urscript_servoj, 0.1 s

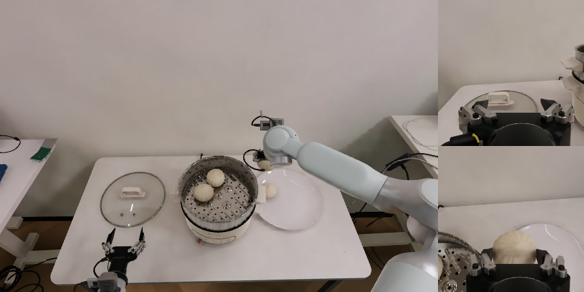R joints 26 43 -64 92 139 -29 62, 634 -222 253, 49 -5 -87, -10 -99 0, 70. L joints 102 -84 -33 -120 -5 4 -4, 413 272 165, 97 7 -24, 5 -100 -6, 90. Camera 13 -37 1001, 68 0 -73, -1 -100 0
servoj([0.4541, 0.7551, -1.1214, 1.6134, 2.4186, -0.5076, 1.0902]) # right
rq_move(55) # right
servoj([1.7797, -1.4581, -0.5675, -2.0935, -0.0793, 0.0640, -0.0748]) # left
rq_move(0) # left

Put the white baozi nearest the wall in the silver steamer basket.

servoj([0.4687, 0.7649, -1.1147, 1.6670, 2.4288, -0.5063, 1.1097]) # right
rq_move(113) # right
